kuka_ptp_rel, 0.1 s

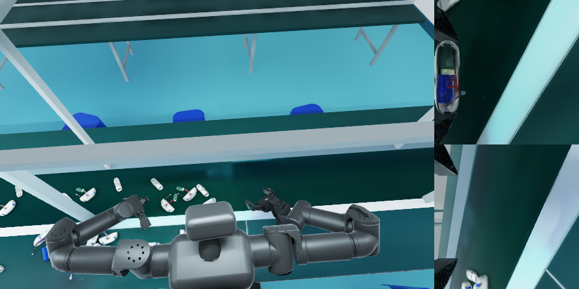R joints -29 -95 72 -138 108 -7 22, 341 -228 122, 62 36 -70, -50 87 1, 108. L joints -85 83 -122 -121 -57 2 -59, 357 425 60, 32 30 -90, -52 85 10, 96. Camera -124 -33 1388, 54 -2 -84, -6 -100 -2

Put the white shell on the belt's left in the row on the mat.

L: PTP_REL {A1 -1.59, A2 -0.69, A3 0.91, A4 1.30, A5 4.55, A6 -6.29, A7 -2.08}
L: GRIP(81.1)
